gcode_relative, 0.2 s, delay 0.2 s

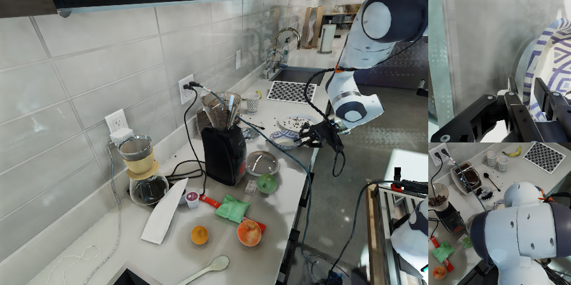R 393 -382 27, 73 -1 -69, 69 -1 73, 26. Camera 313 533 609, 42 -72 -55, -88 -47 -6

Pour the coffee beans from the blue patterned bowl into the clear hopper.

G91 G1 X-12.3 Y-0.1 Z12.4 A0.0 B0.0 C0.0 S25.9
